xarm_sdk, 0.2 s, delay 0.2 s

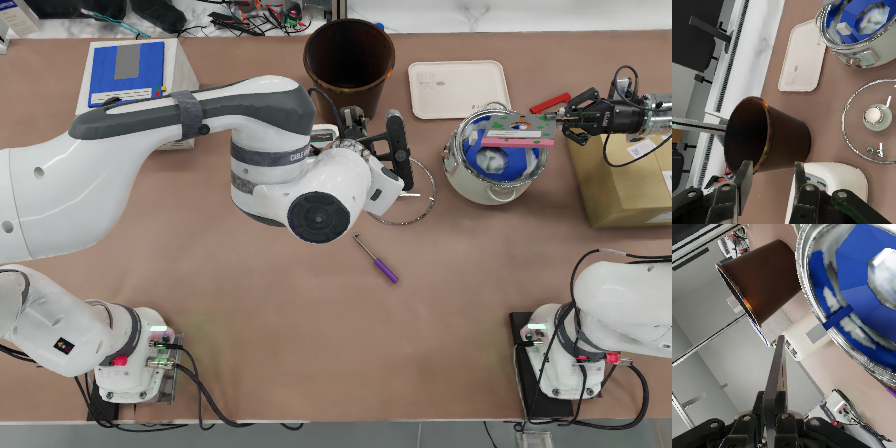R 451 -477 280, 13 96 -23, -56 -12 -82, 10. L 330 -36 413, 74 -23 -63, -67 -26 -70, 35. Camera -94 17 1061, 35 0 -94, -1 -100 -1
right.set_servo_cartesian([450.6, -477.3, 279.6, -105.9, 31.8, -16.2])
right.set_gripper_position(98)
left.set_servo_cartesian([329.9, -35.9, 412.6, -131.9, -20.1, -89.8])
left.set_gripper_position(355)

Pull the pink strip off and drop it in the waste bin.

right.set_servo_cartesian([469.3, -343.0, 278.2, -102.6, 36.3, -7.3])
right.set_gripper_position(3)
left.set_servo_cartesian([337.5, -40.2, 402.8, -130.9, -20.7, -91.6])
left.set_gripper_position(352)
